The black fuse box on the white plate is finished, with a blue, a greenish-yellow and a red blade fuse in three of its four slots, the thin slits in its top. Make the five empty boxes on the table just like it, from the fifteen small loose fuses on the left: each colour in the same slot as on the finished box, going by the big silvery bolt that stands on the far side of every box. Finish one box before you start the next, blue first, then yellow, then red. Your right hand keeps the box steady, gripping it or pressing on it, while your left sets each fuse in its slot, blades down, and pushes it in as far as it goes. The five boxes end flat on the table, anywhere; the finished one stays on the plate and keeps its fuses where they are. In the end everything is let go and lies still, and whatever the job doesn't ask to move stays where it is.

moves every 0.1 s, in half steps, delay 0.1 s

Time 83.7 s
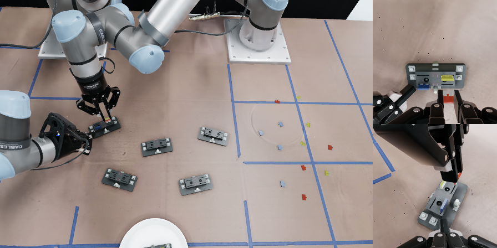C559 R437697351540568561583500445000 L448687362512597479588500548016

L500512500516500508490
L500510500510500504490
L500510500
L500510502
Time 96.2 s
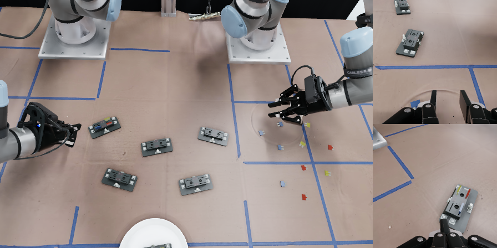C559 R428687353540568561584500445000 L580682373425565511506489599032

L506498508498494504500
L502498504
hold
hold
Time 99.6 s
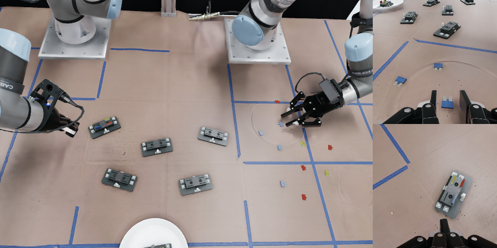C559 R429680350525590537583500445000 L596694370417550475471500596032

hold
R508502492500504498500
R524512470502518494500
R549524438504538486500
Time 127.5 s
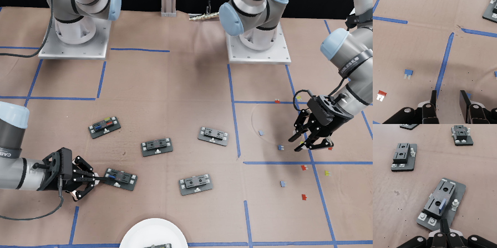C559 R452697313572568517523500403000 L594682341455586475470512595032

L578578553483440572500
L597572559473422586500
L603552557467416586500
L592530547469426570500
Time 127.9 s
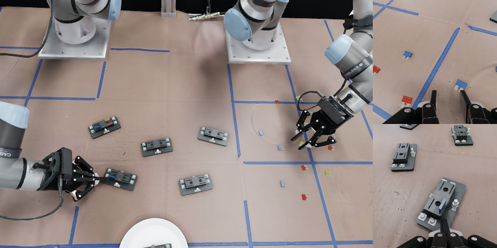C559 R452697313572568517523500403000 L603692347441568457445505584032

L566514533476446548500
L542504518484466528500
L524502510492482514500
L512500504496492506500
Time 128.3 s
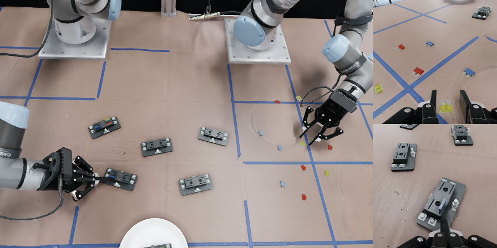C559 R452697313572568517523500403000 L610693351440551438428500569032

L506500502
hold
hold
hold
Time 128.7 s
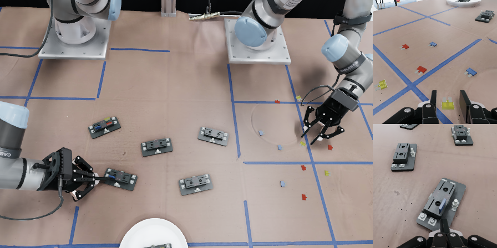C559 R452697313572568517523500403000 L611693351441550437427500568032

hold
L500504500500500500494
L500508500500500500494
L500510500500498500494
L500510500
L500510500
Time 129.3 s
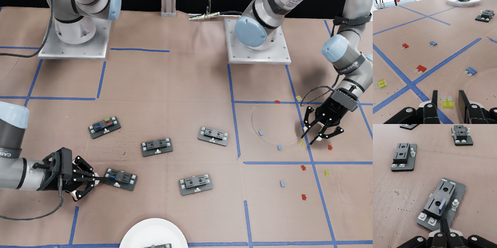C559 R452697313572568517523500403000 L611694351441550437427500568026

L500508500
L500508500
L500508500
L500508500
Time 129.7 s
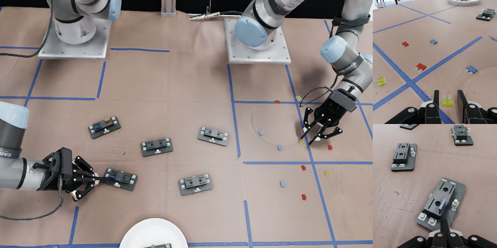C559 R452697313572568517523500403000 L611695351441550436427500568026

L500508500
L500508498
L500508498
L500508498
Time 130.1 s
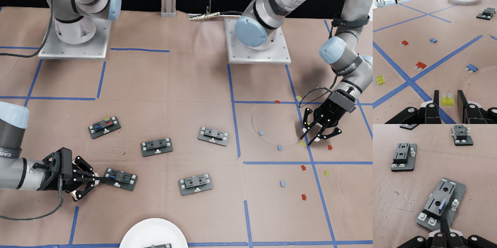C559 R452697313572568517523500403000 L611696351441550436426500568026

L500508500
L500506500
L500504500
hold
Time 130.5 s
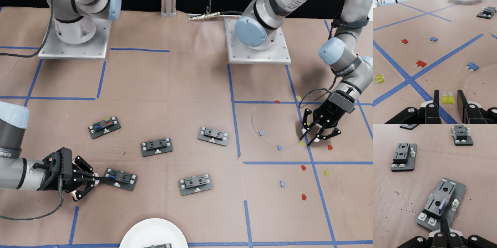C559 R452697313572568517523500403000 L611697351441550436426500568026

hold
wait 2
L500500500500500500474
L500500500500500500474
L500500500500500500474
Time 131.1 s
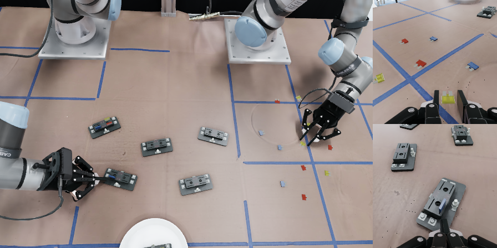C559 R452697313572568517523500403000 L611697351441550436426500568026

hold
L500500500500500500482
L500500500500500500484
L500500500500500500484
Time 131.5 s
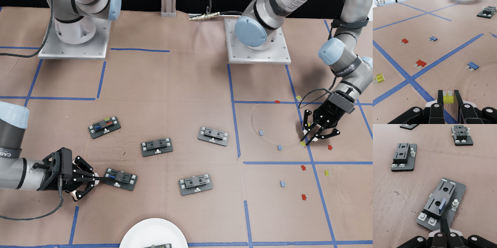C559 R452697313572568517523500403000 L611697351441550436426500568016

L500500500500500500484
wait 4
L500488500
L500476500
L500476500
L498474500500510492490
L496476500500520486490
L494476498498528478490
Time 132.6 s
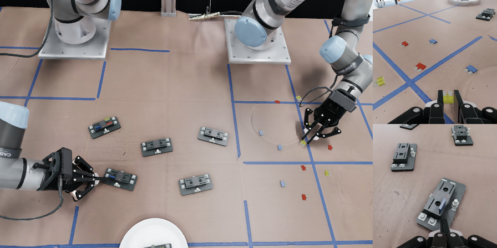C559 R452697313572568517523500403000 L611695351441551438428500569016

L492474498498534474490
L488474498496536472490
L486472498496538472490
L490478498498530478490
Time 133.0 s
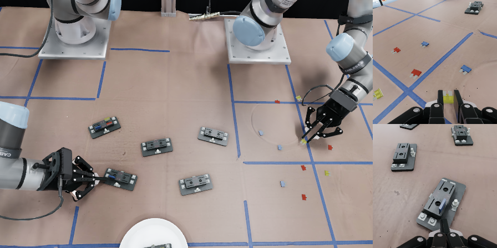C559 R452697313572568517523500403000 L610692351438557446438508578016

L492484498498520484490
L496490498500512492490
L498494498500506496490
L500496498
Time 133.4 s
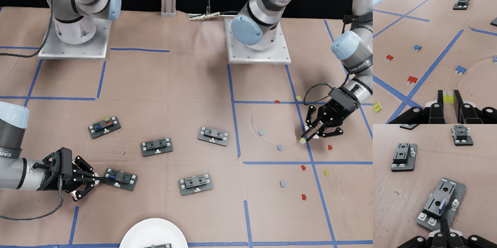C559 R452697313572568517523500403000 L608691351437560451446512583016

L502496498
L502496498
L502496498
hold
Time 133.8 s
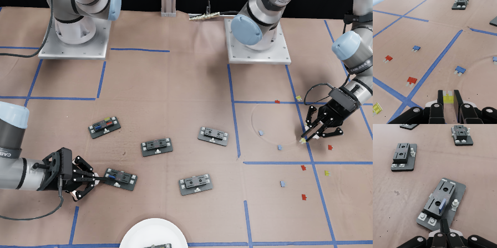C559 R452697313572568517523500403000 L609690351437560451446512584016

hold
L494498496498504496490
L474498488498518488490
L442496475496536476490
L406492459494558460490
L371484445492578446490
L339474433487596436490
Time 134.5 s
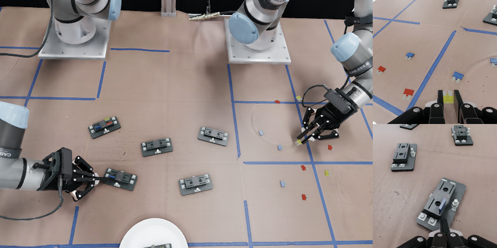C559 R452697313572568517523500403000 L601690347437567461463518591016

L311460426481608428490
L291444422475614424490
L277430426469614426490
L275418432467608430490
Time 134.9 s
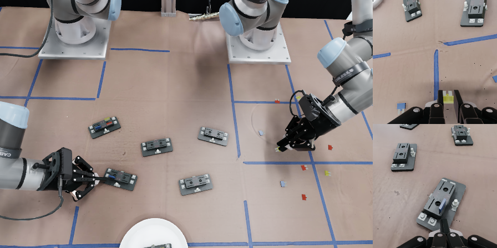C559 R452697313572568517523500403000 L578685339447583482513529595016

L285414444465596438490
L310418456468580450490
L354434471474560464490
L402454483482540476490
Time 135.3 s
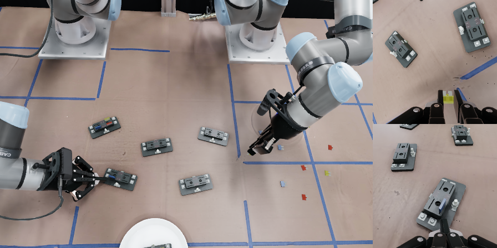C559 R452697313572568517523500403000 L554675332463592488555533577016

L442472491490524486490
L470484496494512492490
L486492498496506496490
L494496498
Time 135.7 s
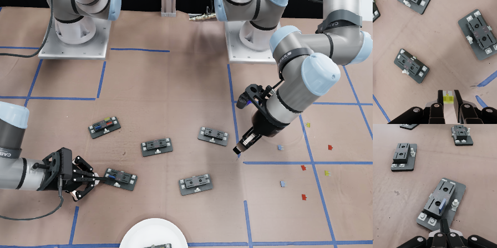C559 R452697313572568517523500403000 L547672331467593487564532570016

hold
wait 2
L488506492498506496490
L454518474488524486490
L398534447476548472490
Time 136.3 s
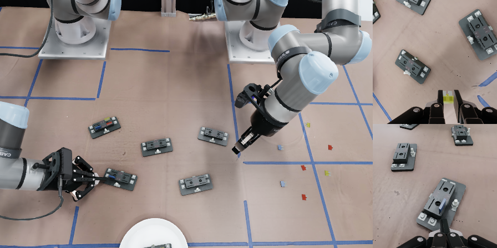C559 R452697313572568517523500403000 L546672330468594486566532568016

L329552422460576458490
L255564410447598444490
L287554428454582454490
L239556440446590450490
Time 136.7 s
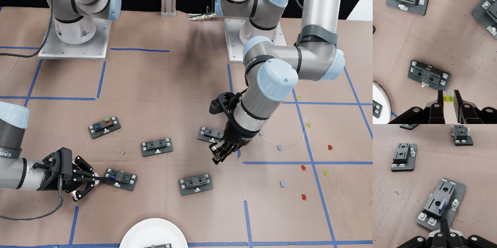C559 R452697313572568517523500403000 L525678321480596479588527538016

L300542462460566464490
L256544478454574462490
L232542498450576462490
L280534504460560470490
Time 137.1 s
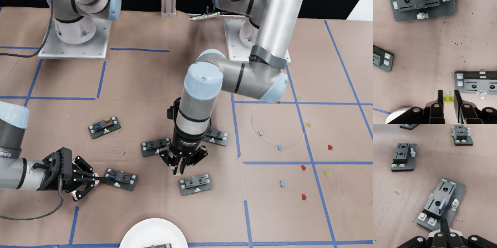C559 R452697313572568517523500403000 L498682316487593466599515504016

L282532520460558472490
L326526524468544478490
L376520521476530484490
L422514515486520490490
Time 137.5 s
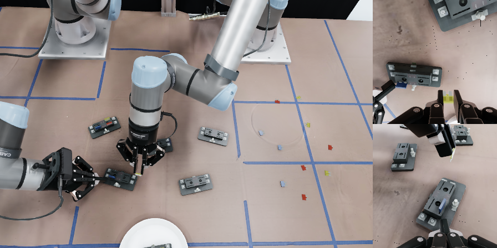C559 R452697313572568517523500403000 L473685318488588454598503480016

L458510510492510494490
L480508506496504498490
L492506502
L496506502
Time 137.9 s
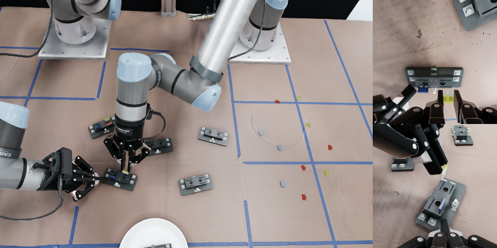C559 R452697313572568517523500403000 L468686319488587451597500476016

L500506500
L500506500
L500506502
L502506502
L502506502
L502506502
L502506502
L502506502
L502506502
L500506500
L500506500
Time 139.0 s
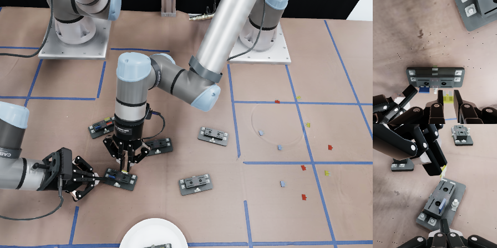C559 R452697313572568517523500403000 L468686319488586451597500476016

hold
hold
hold
hold
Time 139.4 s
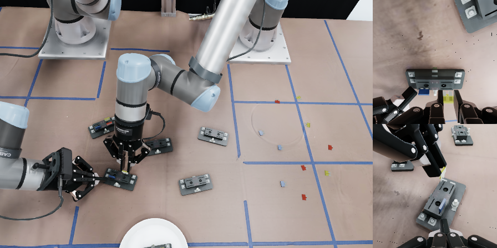C559 R452697313572568517523500403000 L468687319488587451597500476016

hold
L500502500
L502506500
L502510500
L502510502
L502512502
L502514502
L502514502
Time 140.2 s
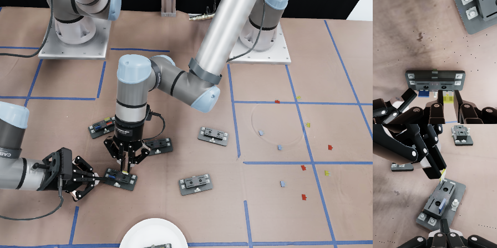C559 R452697313572568517523500403000 L468688319488586451597500476016

L502514502
L502512502
L502512500
L502510500
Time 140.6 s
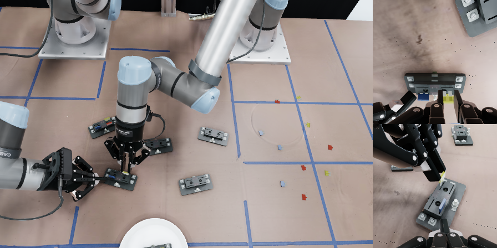C559 R452697313572568517523500403000 L468690319488586451597500476016

L502510500
L500508500
L500508502
L500510502
